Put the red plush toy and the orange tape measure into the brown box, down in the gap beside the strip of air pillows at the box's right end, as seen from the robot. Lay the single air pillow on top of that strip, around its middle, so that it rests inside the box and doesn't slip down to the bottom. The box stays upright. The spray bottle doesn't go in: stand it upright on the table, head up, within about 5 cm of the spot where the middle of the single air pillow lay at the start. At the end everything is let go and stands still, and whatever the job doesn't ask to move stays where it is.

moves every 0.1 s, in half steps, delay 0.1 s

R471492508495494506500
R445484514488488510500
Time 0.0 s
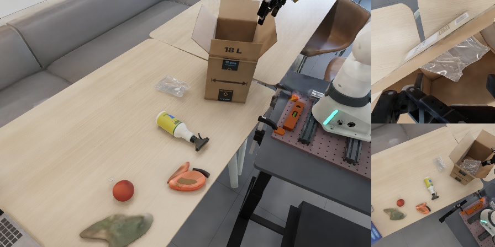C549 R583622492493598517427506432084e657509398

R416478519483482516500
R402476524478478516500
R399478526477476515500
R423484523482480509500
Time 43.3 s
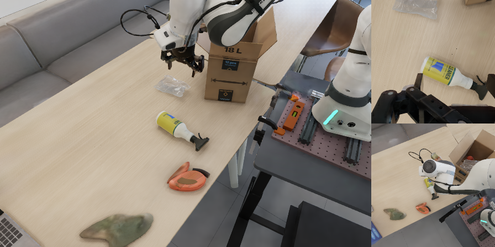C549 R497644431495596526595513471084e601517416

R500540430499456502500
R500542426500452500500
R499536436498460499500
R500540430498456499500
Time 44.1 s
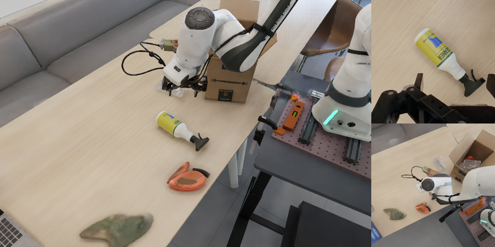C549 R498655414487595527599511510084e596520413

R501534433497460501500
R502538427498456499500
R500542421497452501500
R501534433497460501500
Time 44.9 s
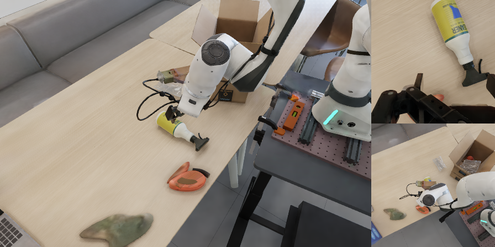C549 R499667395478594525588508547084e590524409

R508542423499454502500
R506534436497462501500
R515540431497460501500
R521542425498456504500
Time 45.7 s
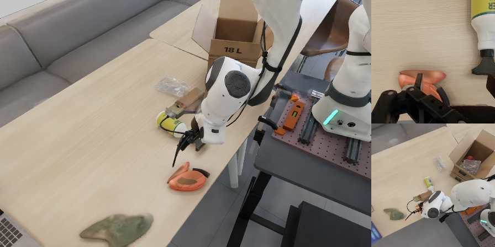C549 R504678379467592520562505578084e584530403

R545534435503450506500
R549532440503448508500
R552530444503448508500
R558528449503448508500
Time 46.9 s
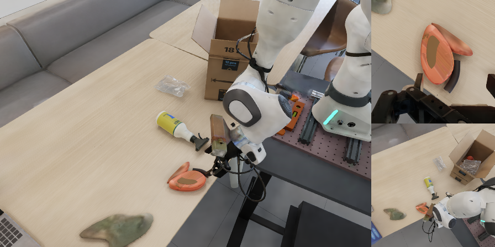C549 R519689364446584501501500600084e582533395

R540506489498486499500
R540506489498486499500
R541506490499486497500
R540506489499486497500
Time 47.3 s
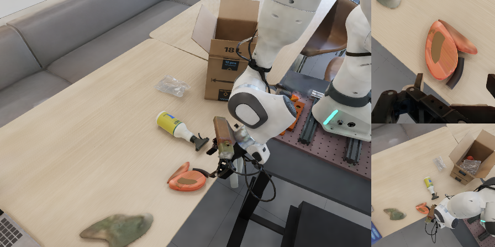C549 R521690362444582497493499600084e582533396

R533504492497492496500
R530502495497496496500
R527502496498498495500
R526502498498500495500
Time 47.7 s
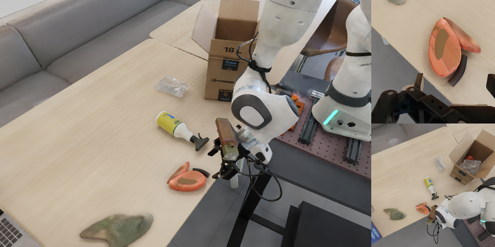C549 R523691362443582495489499599084e582533396

R524500497498500495500
R524502497498500495500
R522500498
R515498501
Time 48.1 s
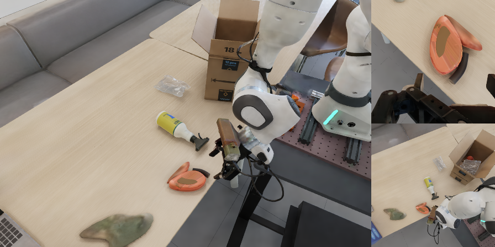C549 R524691361444582494489499599084e582533396

R508496502
R504496502
R500494500
R501494498
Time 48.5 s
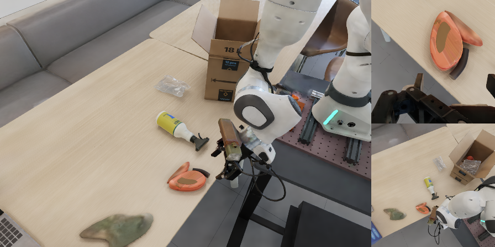C549 R526691361444583494489500599084e582533397

R501494498
R500494500
R500496500
hold
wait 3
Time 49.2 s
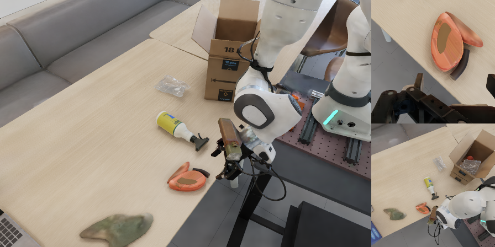C549 R526691361445583494489500599084e582533397

hold
hold
hold
R492516503
R486532506
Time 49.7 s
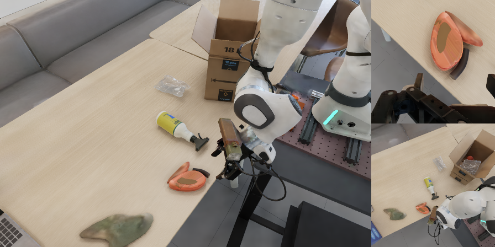C549 R526691361445583494489500599084e582533397

R473556509
R463580510
R457590505
R455594499
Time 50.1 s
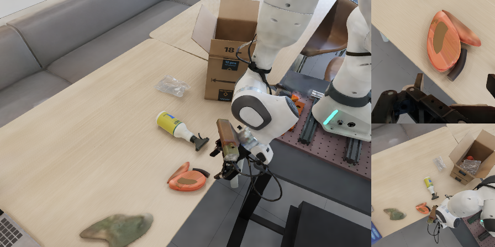C549 R524694363445583495490499600084e579536397

R455590495e434588518
R455580490e442582520
R463564490497494501500
R466554487496494500500
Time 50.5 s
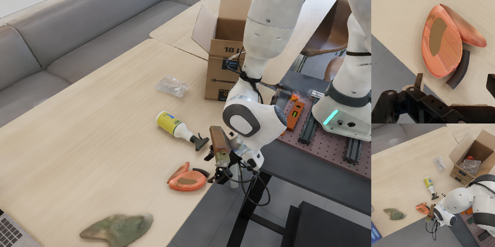C549 R520703364445584496490498600084e573544398

R468548483496496503500
R471542483496496503500
R475538483497496501500
R477538484497496501500
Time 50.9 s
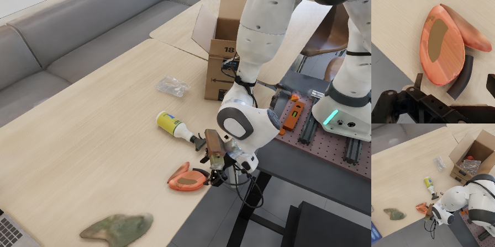C549 R516707364445584496490499600084e570548400

R479538484e475544518
R480538487e474544520
R479540489
R483536493
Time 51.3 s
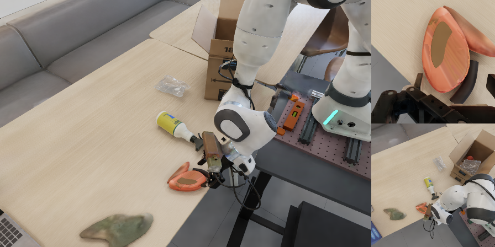C549 R514708363445583495489499599084e569550400

R487532491
R492528489
R493526487
R494524490
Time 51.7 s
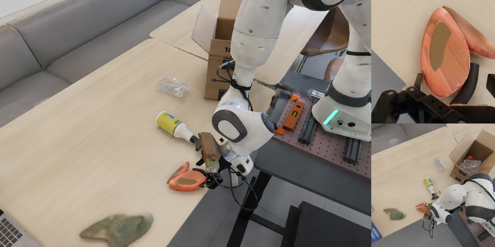C549 R513710363445583495489499599084e568552401

R494524490
R495522493497498501460
R496518495497498501460
R496510498499498502460
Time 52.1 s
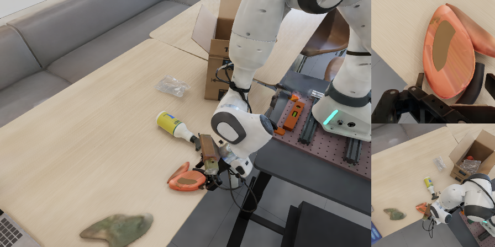C549 R513712362445584494489499599079e567554402

R498508499499498502460
R498508499499500502460
R498508499499500502460
R498508499
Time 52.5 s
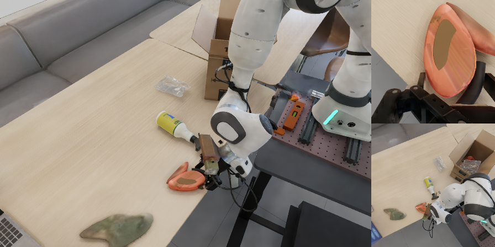C549 R512712362445583493488500599077e567554403

R498508499
R498508499
R498508499
R498508499
R498508499
R498508499
R498508499
R498508499
R498508499
R498508499
R498508499
R498486499
R497466501
R491438504500504500490
R485410508498506499490
R469382520497522494490
R456364533495536488490
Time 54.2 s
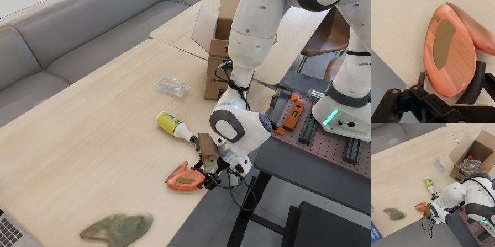C549 R511709362446584494490501599077e568552403

R445358546494546486490
R441358548491548486490
R442364547490550488490
R447368545488550489490
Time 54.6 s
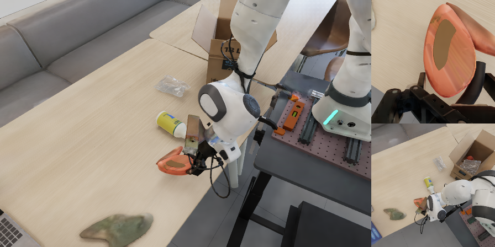C549 R502694369453588502513504599077e573543403

R456372549487550491490e565422509
R467374555486550493490
R480374564484550492490
R488376570484550492490
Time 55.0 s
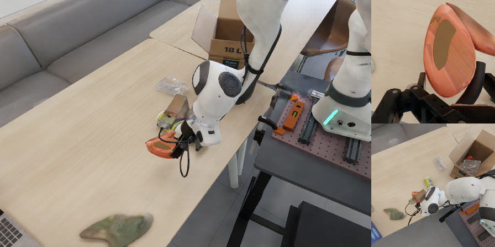C549 R492679376460591507538510592077e579536405

R496374581488552492490
R502372587490554493490
R509370590491554495490
R515370593493554496490
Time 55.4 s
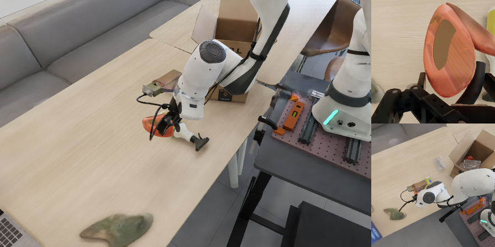C549 R486665388465593509562515577077e585528412

R524374598495554497490
R529378601495556497490
R536382600494556499490
R541384600494556499490
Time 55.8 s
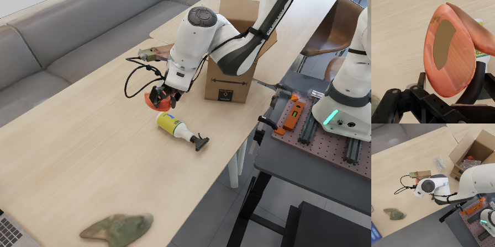C549 R484650403470594514581517557077e594522415

R547388601493556501490
R550390600493556501490
R551390601494558503490
R550392598494560503490
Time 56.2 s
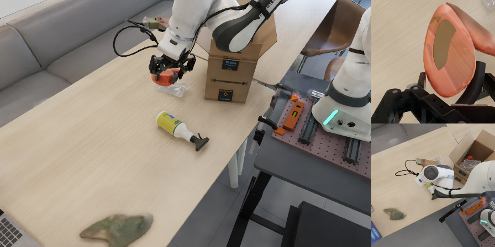C549 R486637420475595518593519533077e603517416

R552394599493560505490
R550396598493562505490
R548404590493558505490
R544414581493552505490
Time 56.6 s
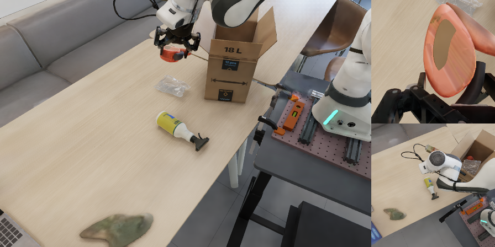C549 R490625437479595522598520506077e610513416

R537424567493546505490
R539432563493544505490
R538436565494546508490
R538438561494544508490
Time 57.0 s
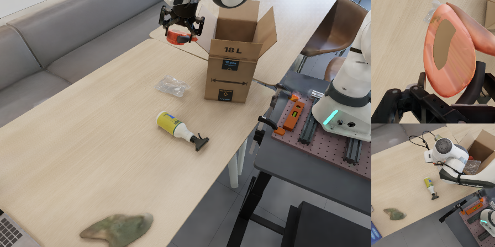C549 R494618450482595524596522485077e615511416

R543440565494544508490
R545442566494546508490
R545446561494544508490
R548450563494544508490
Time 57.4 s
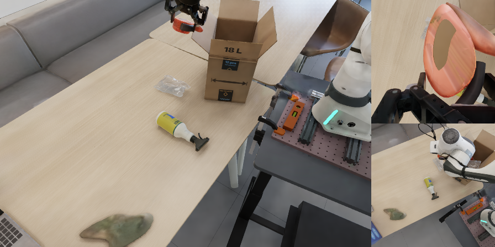C549 R499613463485595526591524466077e617511417

R550454564493546510490
R545458553493542510490
R548460554492546512490
R550464555493550514490
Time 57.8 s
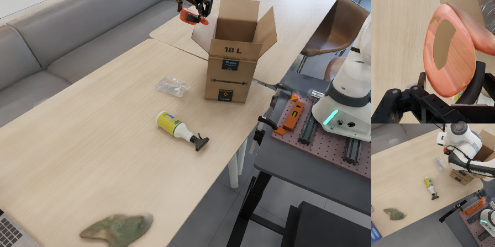C549 R504610475487595528582526449077e619510418

R541466539494540512490
R544470541495542513490
R549474545494546515490
R542474533494540515490
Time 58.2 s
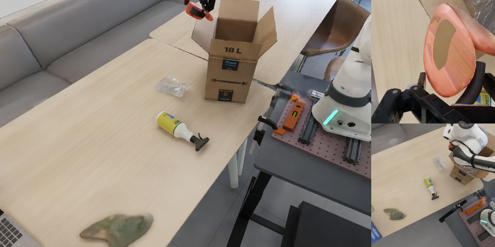C549 R509609485488595529570528434077e620510419

R547480540496542516490
R551484545497546519490
R542484531498538517490
R549488537500540518490
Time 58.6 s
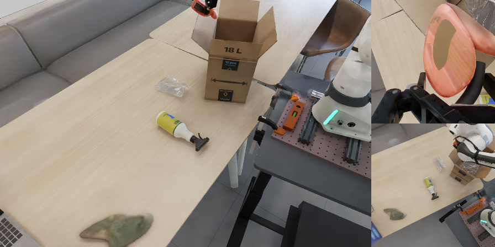C549 R515610495490595530554530422077e621510421

R552490543502546519490
R545488530501538516490
R550492537503540515490
R553496546505544516490
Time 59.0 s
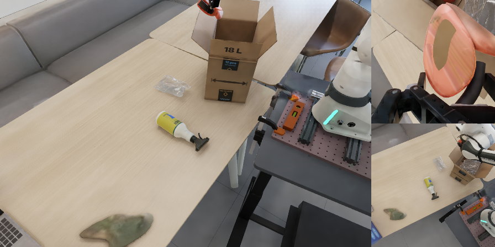C549 R521612502490595531537532413077e622510422

R545494535506536514490
R550500539508540515490
R553506546508544515490
R542502533506536514490
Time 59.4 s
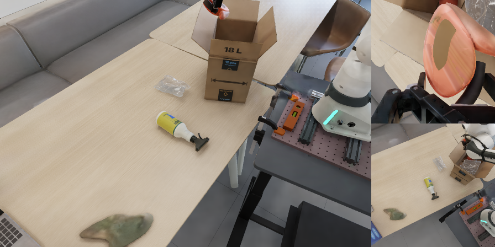C549 R527614510492594534519535408077e622510423

R545506539506540514490
R548510547508544515490
R538504535507536513490
R543510543509540514490
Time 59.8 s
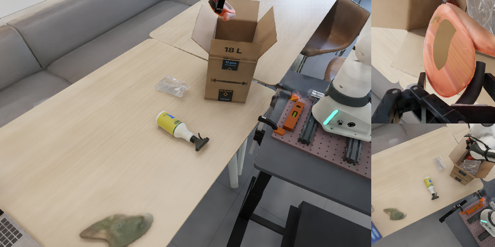C549 R534617518494592538500538407077e622511425

R546512546511544514490
R536506535509536514490
R541508542509538514490
R544510545511542514490
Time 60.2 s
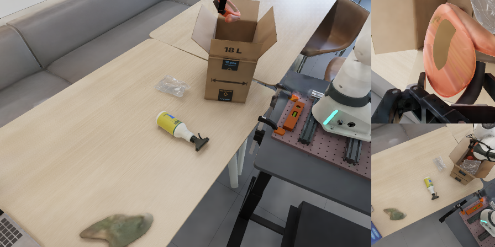C549 R540621525498591542482541411077e621511428

R537504537510536512490
R534504538510534512490
R529502535510532512490
R526498536511532510490
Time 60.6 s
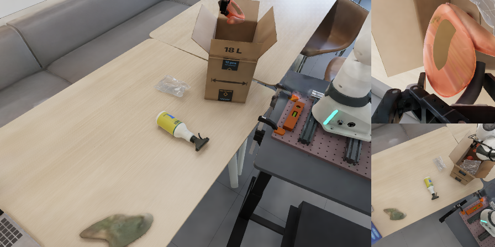C549 R547625531503589545465543416077e620512430

R521496533509528509490
R516492531509524509490
R511488526508522506490
R510486523508518506490
